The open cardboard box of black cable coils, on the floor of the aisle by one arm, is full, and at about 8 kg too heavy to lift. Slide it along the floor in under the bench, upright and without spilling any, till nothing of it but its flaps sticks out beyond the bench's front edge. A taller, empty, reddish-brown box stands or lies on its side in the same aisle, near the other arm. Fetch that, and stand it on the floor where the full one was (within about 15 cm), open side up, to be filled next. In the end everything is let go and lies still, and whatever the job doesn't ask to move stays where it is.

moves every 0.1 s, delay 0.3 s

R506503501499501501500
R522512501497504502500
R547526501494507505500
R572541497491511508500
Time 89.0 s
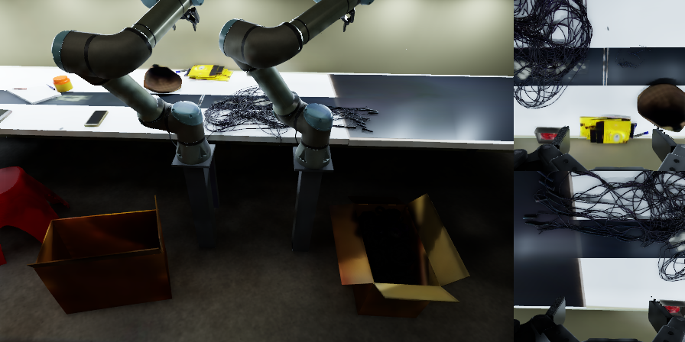C540 R589597601507587549400503508088 L424598609504586550400501506087

R592556489488514512500
R605568475487517515500
R612579458487519518500
R611587440489520521500
R602594423491521523500
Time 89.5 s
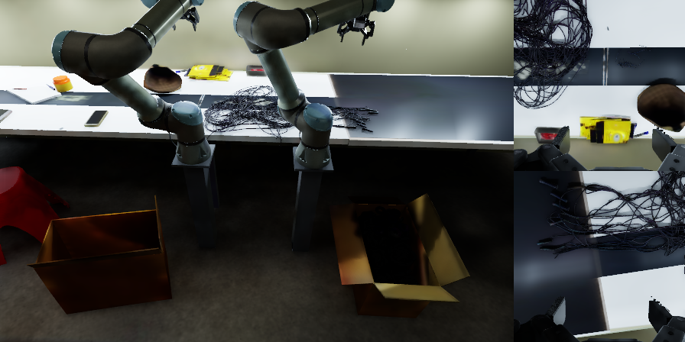C540 R617613598503593537403493524088 L424598609504586550400501506087

R561561446495513515500
R550563437496514516500
R545573423498515518500
R539564431498514516500
R525560434501512515500
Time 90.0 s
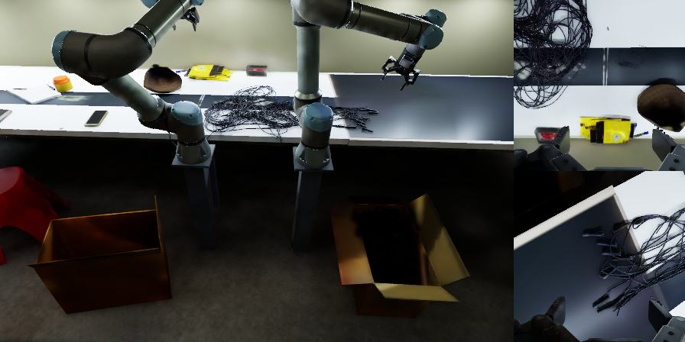C540 R658649571482595525419471551088 L424598609504586550400501506087

R516565428502513517500
R514584405504518522500
R501571420505515518500
R494557435506513514500
R491543453505510510500
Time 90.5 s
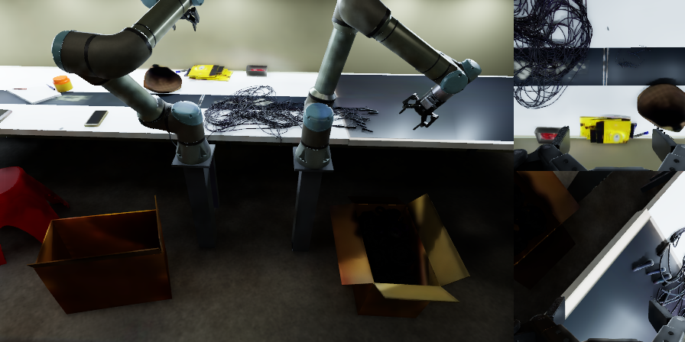C540 R671680536463587532444451567088 L424598609504586550400501506087

R493526472503506507500
R496512489501502503500
R499503497
hold
hold
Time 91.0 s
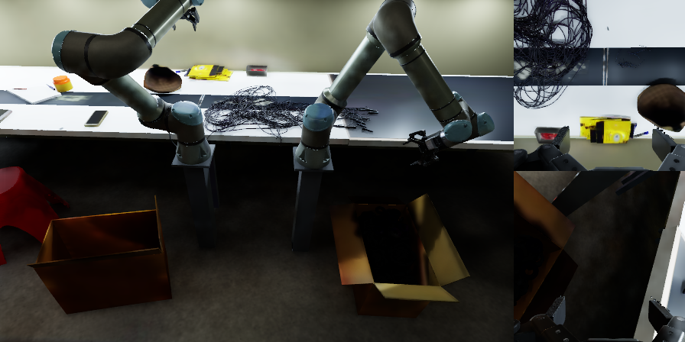C540 R669702512454577545466438570088 L424598609504586550400501506087

hold
R505502492501502500500
R519511468501505499500
R536524433502510498500
R546539395502514497500
R543553363503518496500
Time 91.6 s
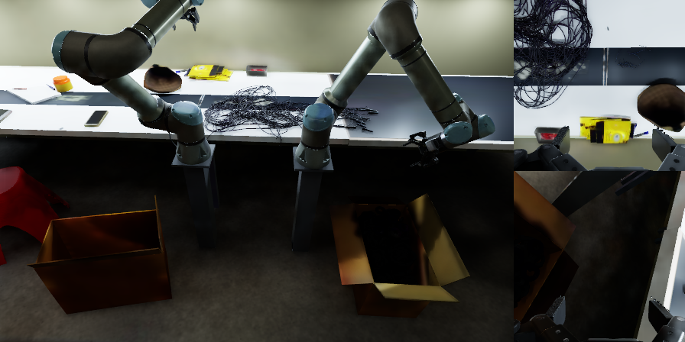C540 R670702510455576546467438571088 L424598609504586550400501506087

R525539404502513497500
R512548391502514497500
R496562369502517496500
R495555383502515497500
R476559390501514497500
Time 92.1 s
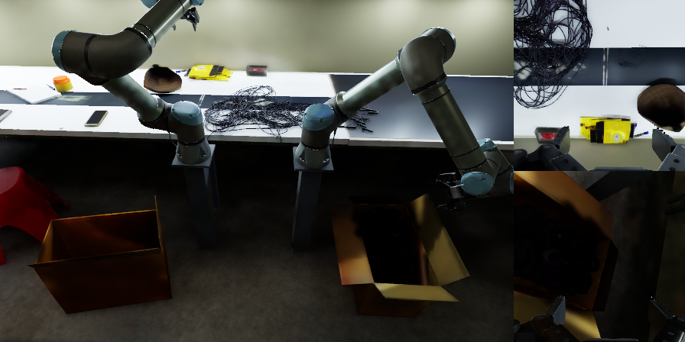C540 R684719465469577557479437574088 L424598609504586550400501506087

R460567383501516496500
R462560397501514496500
R455556417501512497500
R449555425500511497500
R437564415500514497500
